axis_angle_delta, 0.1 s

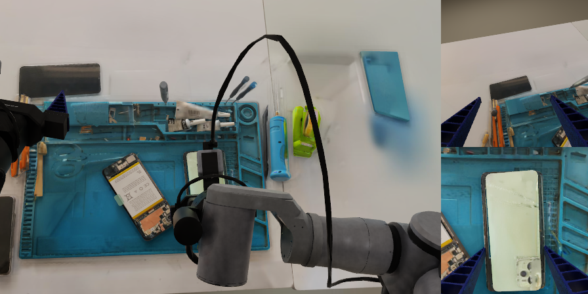R 298 -66 16, 34 3 -94, 7 -100 0, 83. L 442 223 220, 81 -12 -57, -16 -99 -3, 103. Camera 166 -2 861, 28 -10 -96, -2 -100 10

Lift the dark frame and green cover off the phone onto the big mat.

right position: 0.0 0.0 -0.1; rotation: -0.28 -0.56 0.78 0.2; gripper: 7.4
